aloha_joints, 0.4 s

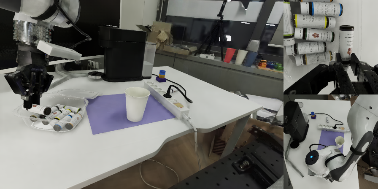R joints -1 43 32 -105 -8 135 -21, 517 336 79, -23 17 -96, -75 60 28, 22. Camera 44 253 321, 77 -48 -43, -48 -87 11
[-0.014, 0.746, 0.557, -1.824, -0.136, 2.358, -0.362, 0.24]

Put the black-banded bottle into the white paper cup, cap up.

[-0.040, 0.690, 0.581, -1.867, -0.100, 2.332, -0.371, 0.00]
